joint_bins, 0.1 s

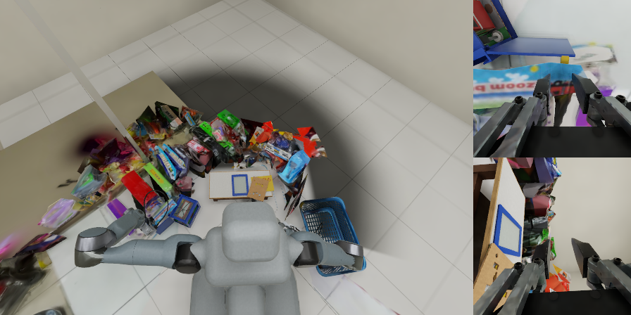R joints -67 38 -35 96 -55 -16 44, 340 -72 268, 79 62 -1, 0 1 100, 30. L joints 80 8 12 -95 36 -16 20, 227 567 174, 10 4 -99, -71 71 -4, 28. Camera -85 35 1647, 47 -1 -88, -3 -100 -1

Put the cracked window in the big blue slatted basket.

131 130 126 129 123 129 124 76 128 134 137 121 123 144 117 57
